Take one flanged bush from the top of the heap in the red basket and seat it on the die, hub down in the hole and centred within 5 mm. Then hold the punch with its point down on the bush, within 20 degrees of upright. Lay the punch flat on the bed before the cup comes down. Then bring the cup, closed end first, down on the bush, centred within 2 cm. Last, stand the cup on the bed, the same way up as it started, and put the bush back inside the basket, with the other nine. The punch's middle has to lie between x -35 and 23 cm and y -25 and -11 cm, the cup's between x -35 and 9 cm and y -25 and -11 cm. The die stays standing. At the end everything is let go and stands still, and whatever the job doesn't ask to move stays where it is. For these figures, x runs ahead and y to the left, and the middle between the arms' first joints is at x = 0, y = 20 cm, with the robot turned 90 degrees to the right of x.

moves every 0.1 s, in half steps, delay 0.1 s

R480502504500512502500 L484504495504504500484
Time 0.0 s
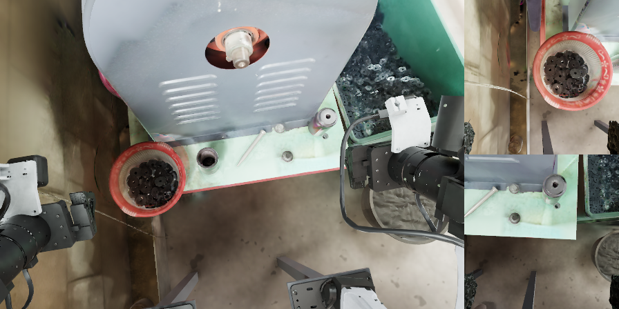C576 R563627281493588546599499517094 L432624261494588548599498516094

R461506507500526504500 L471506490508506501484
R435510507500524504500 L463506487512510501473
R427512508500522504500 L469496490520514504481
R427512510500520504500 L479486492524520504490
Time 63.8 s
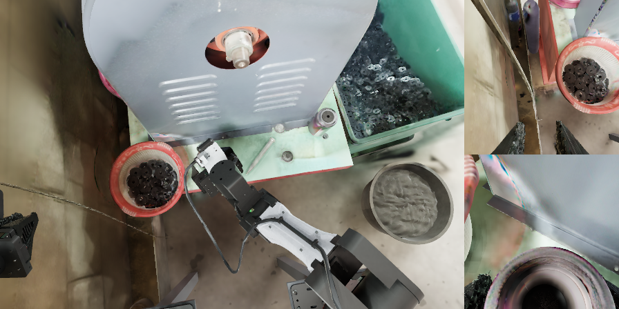C576 R485690294449557564578500563072 L416628255501578562600497502024

R502504498
R502504498
R502504498
R502504498
R502504498
R502504498
R502504498498502498460
R502504498498502498460
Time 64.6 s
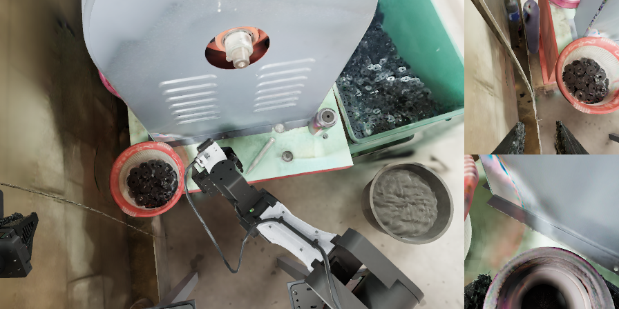C576 R485690294449557564578499563063 L416628255501578562600497502024

R500504498498500500460
R500504496498500500460
R500504496498500500460
R496460504504500504490
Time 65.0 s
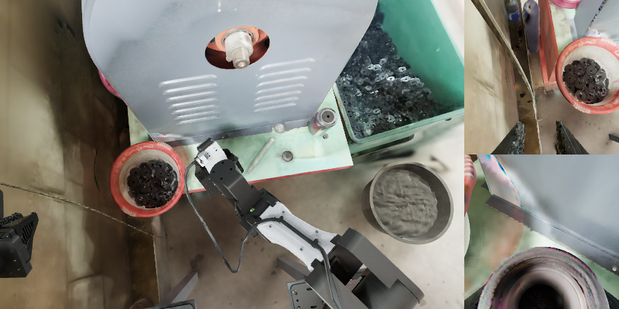C576 R485690294449557564578499563054 L416628255501578562600497502024

R491416509509500509490
R491388509511500509490
R493360510513500511490
R500342506515500513490
R489344515521500520490
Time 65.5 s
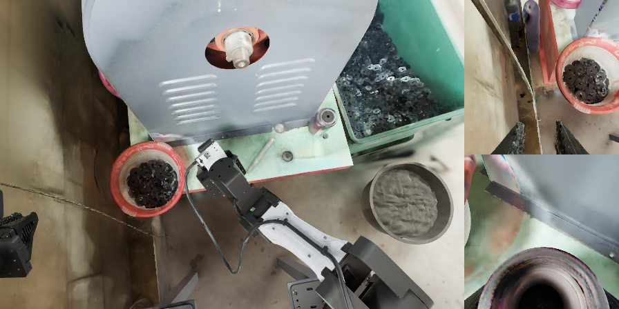C576 R488689292453565560578498563054 L416628255501578563600497502024

R478346528528500526490
R467348542534500531490
R460346547537500535490
R458344549539500535490
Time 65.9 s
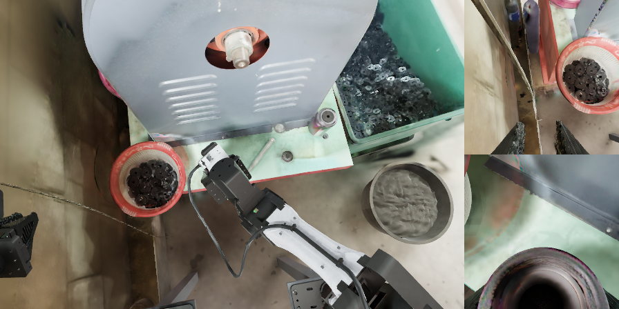C576 R491689288457572555577498563054 L416628255501578562600497502024

R458344549539502537490
R460348547539502535490
R465366541536502533490
R484378525526502524490
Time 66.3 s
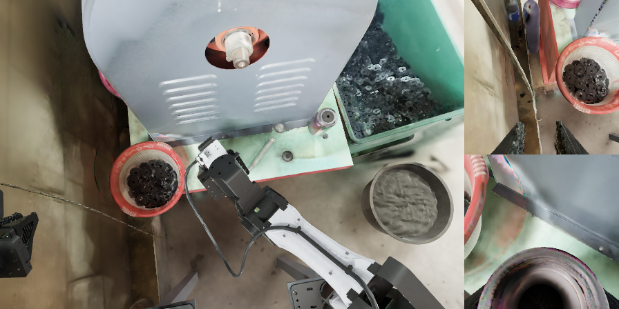C576 R489680291453566559577499563054 L416628255501578562600497502024

R508404507515502513490
R527422492506502504490
R525452490
R513480493
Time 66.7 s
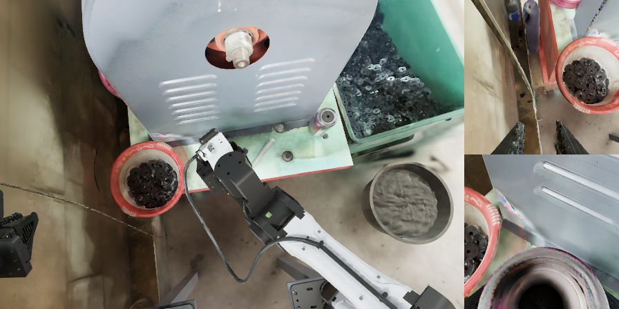C576 R490666292449558564578499563054 L416628255501578562600497502024

hold
R496506500
R492500503
R490496505
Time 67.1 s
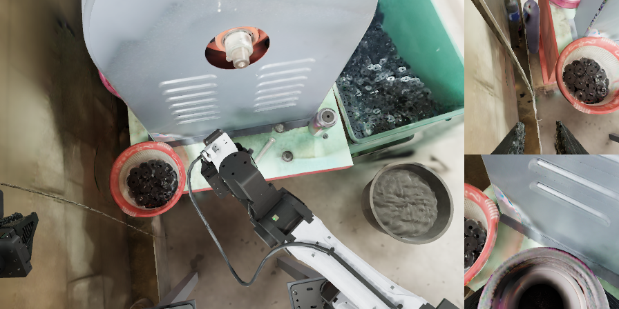C576 R492665290451560563578499562054 L416628255501578562600497502024

R490494505
R490494505
R490494505
R490496505
R492496505
R494498506
R496502504
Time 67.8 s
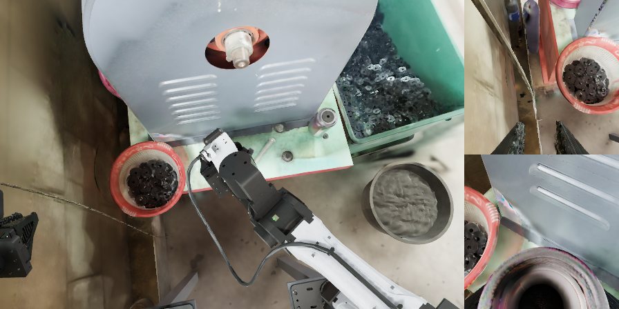C576 R491664291450559564578499562054 L416628255501578562600497502024

R498504502
R498506502
R498506502
R498504502
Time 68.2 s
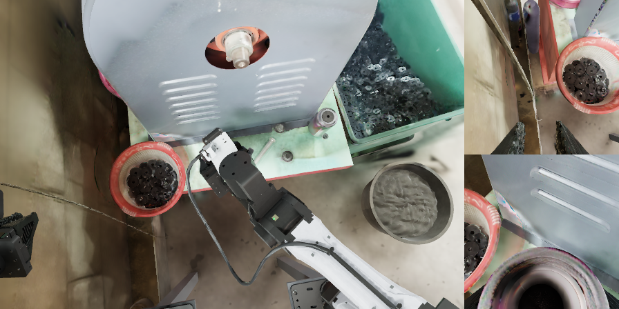C576 R491664291450558564578499563054 L416628255501578562600497502024

hold
hold
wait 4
R522496500498494500490
R544498499496490498490
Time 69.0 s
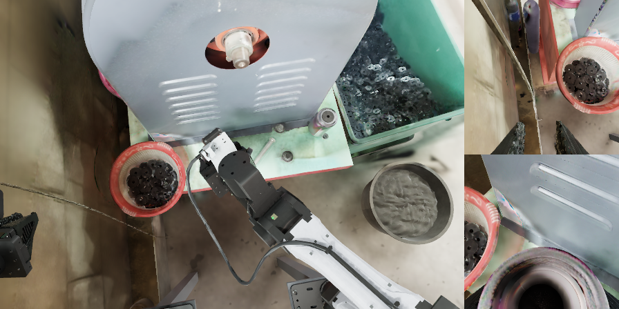C576 R491665291450559563578499563054 L416628255501578562600497502024

R572492506496492498490
R592488507
R594486497498498498490
R593492487496496498490
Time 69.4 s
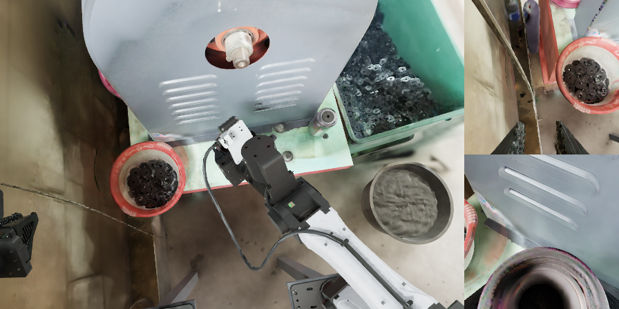C576 R501662297450558564578500562054 L416628255501578562600497502024

R588502481492494495490
R586512479488494495490
R586514479488494495490
R584512478488494497490
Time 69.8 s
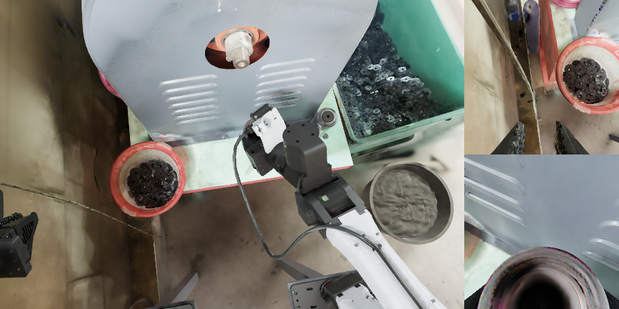C576 R515658302452556568581498559054 L416628255501578562600497502024

R580508478488494499490
R576502480490492499490
R572496482490492501490
R568488483492490503490
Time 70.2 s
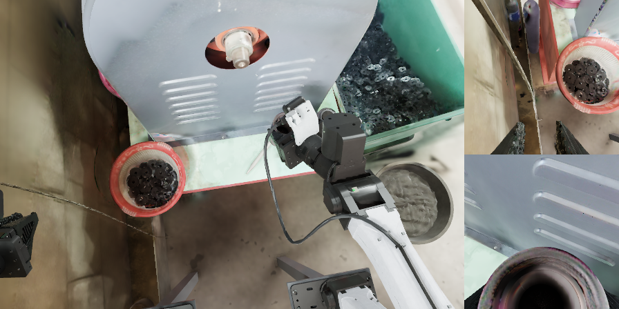C576 R531659305457558569584498555054 L416628255501578562600497502025

R565478489494492506490
R561470493498492506490
R558472497496490506490
R529488486491488507490
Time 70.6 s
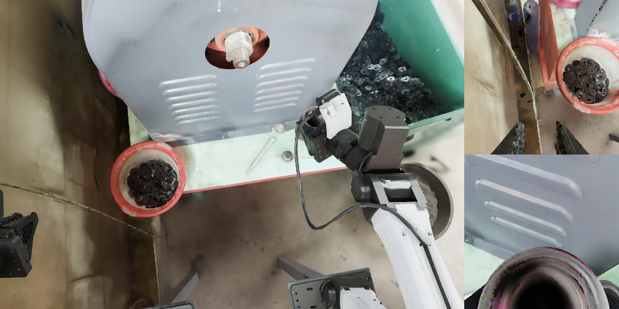C576 R547655308461557572586496550054 L416628255501578562600497502025

R527498490489490507490
R531506492487492509490
R544506499487494511490
R538504499489494509490
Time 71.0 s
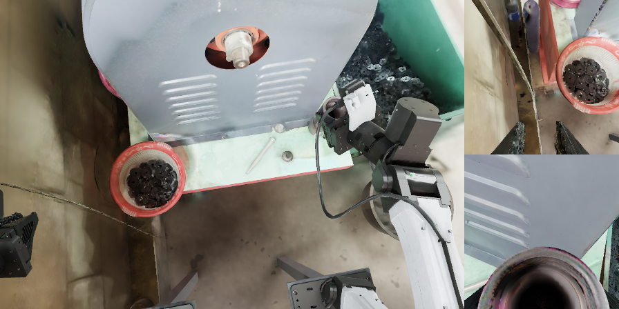C576 R556652312463556575588494548054 L416628255501578562600497502025

R532508506491496509490
R519514512493494510490
R499532512491490511490
R485542513493488511490
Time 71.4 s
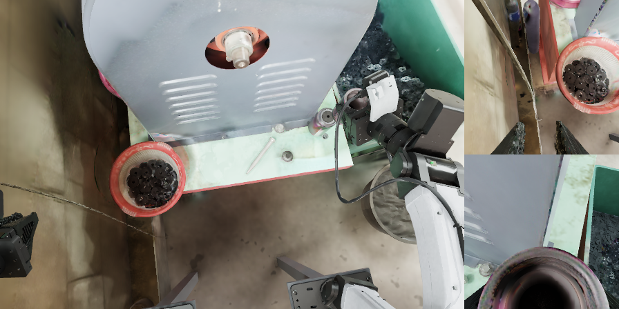C576 R566652316468556576590493543054 L416628255501578562600497502025

R477544510493488511490
R473540506495488512490
R474532498495488512490
R475532492495488512490
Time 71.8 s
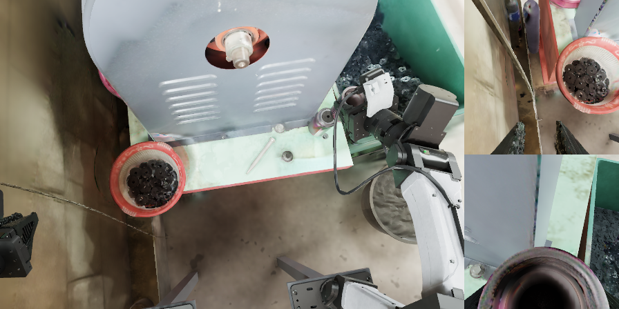C576 R567657320468557576590494543054 L416628255501578562600497502025

R473536488493488511490
R471540486493488513490
R469548484491488513490
R468548479489488513490
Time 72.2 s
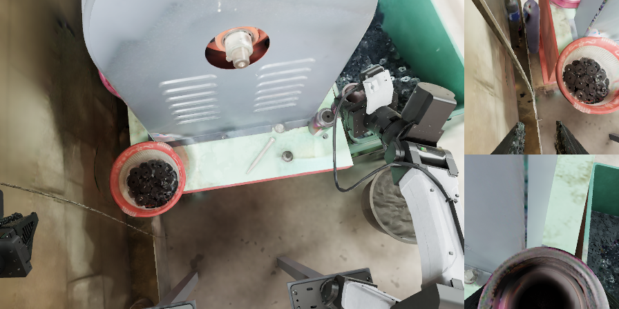C576 R568658322468555577590492543054 L416628255501578562600497502025

R468550475487488513490
R466550473485488515490
R466552471485488515490
R466548471485488515490
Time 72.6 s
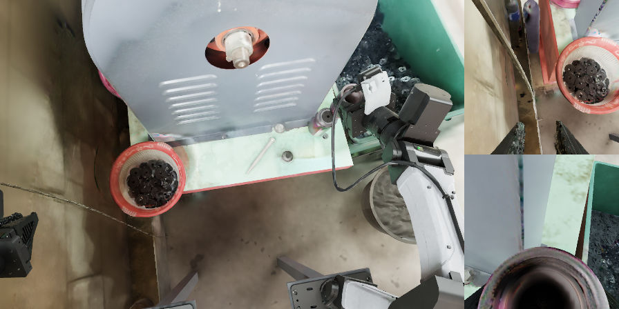C576 R568660323468556577590492543054 L416628255501578562600497502025

R464544471485488515490
R466540471487488513490
R466536471487488513490
R466536471487488513490
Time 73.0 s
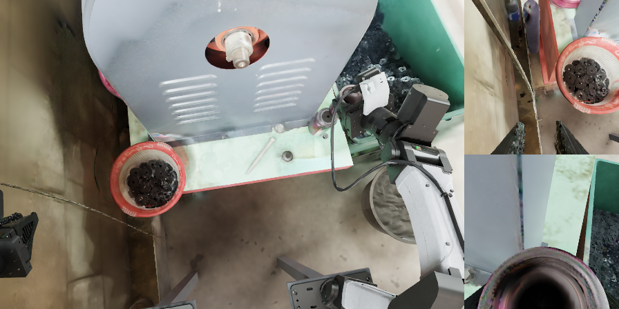C576 R568662323468556576590493543054 L416628255501578562600497502025

R466536469487488513490
R468534471487490513490
R476522478489492511490
R485510487493494508490
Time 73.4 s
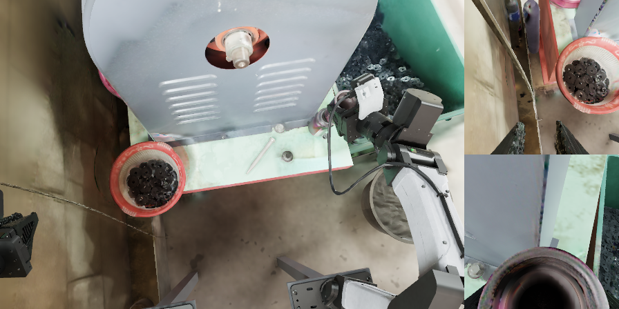C576 R565665321464557574589497546054 L416628255501578562600497502025

R493510489494498506490
R497510490494500504490
R499512492494500504490
R501510492494502502490
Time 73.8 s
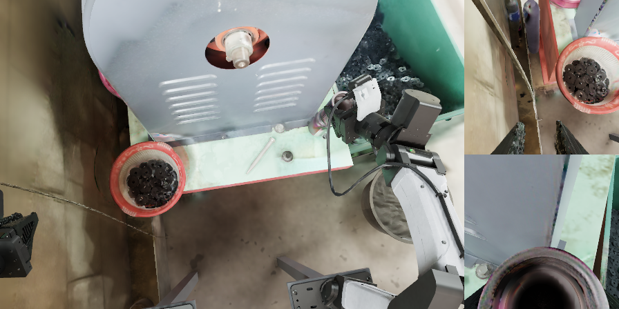C576 R564665320461556573588499548054 L416628255501578562600497502025

R501510492494502502490
R502510494494502502490
R502510494
R502510494
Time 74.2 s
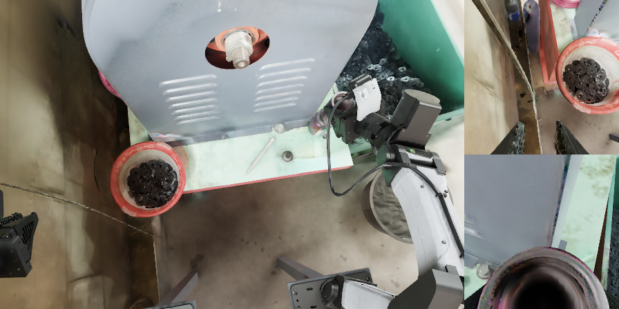C576 R564665320461556573588499548054 L416628255501578562600497502025

R500510494
R502508494
R500508494
R500508494
R500508494
R497484486494500504490
R494460477493500508490
R495428482499502508490
R501396488510506507490
R489384491518508503490
R478372496528510498490
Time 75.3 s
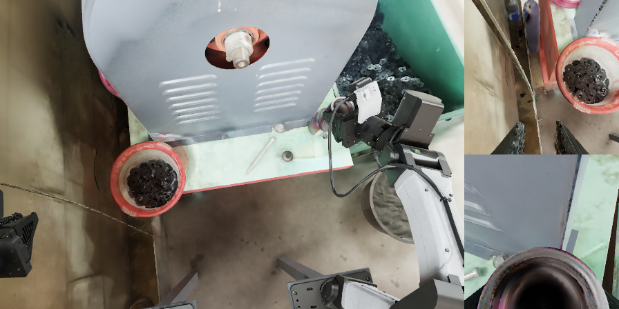C576 R562664315459561568588508546054 L416628255501578562600497502025

R458372497537510495490
R437382491539508493490
R440408491535506495490
R440430497535506495490
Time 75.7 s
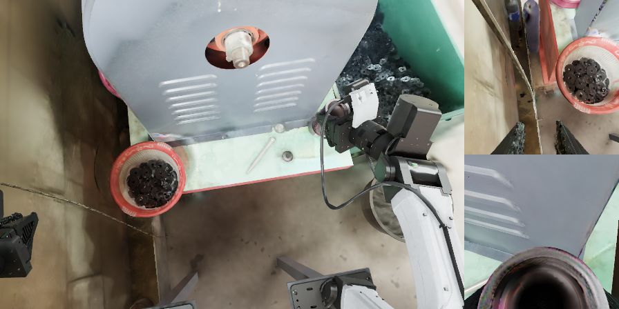C576 R554656310460560570589508544054 L416628255501578562600497502025

R445436508537510495490
R454430519541512493490
R446424530546510496490
R442420546550510498490
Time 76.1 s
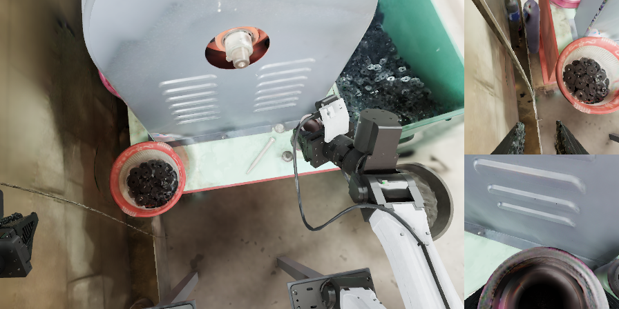C576 R542661304460564565589509545054 L416628255501578562600497502025

R446422554552512500490
R441428556550512502490
R439436559550512504490
R443442562548514506490
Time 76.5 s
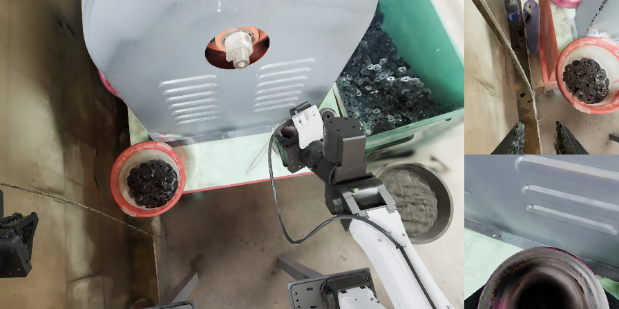C576 R531664302460563566588506547054 L416628255501578562600497502025

R439450563546514506490
R435452563544514507490
R435446565546512508490
R431446565545510510490
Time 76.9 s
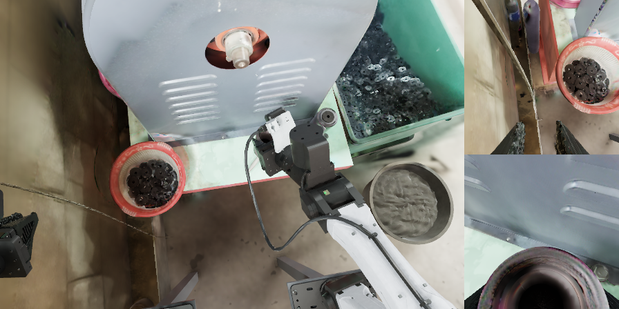C576 R520670302460564565587505549054 L416628255501578562600497502025

R429448563545510512490
R435446561545510514490
R447448562545510514490
R459450563547512516490
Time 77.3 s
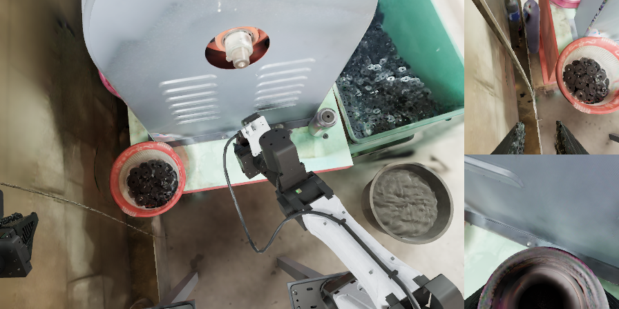C576 R509677301458565563585504552054 L416628255501578562600497502025

R477460562545514514490
R487472559541514511490
R494470556539514511490
R494464556539512511490
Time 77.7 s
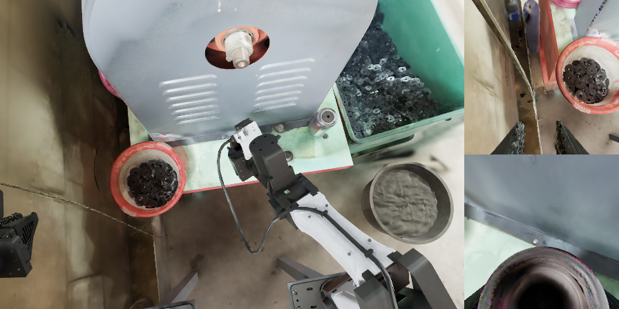C576 R507686301458566563585504552054 L416628255501578562600497502025

R494458554539512511490
R492454556539512511490
R496462550533512509490
R499464544532512506490
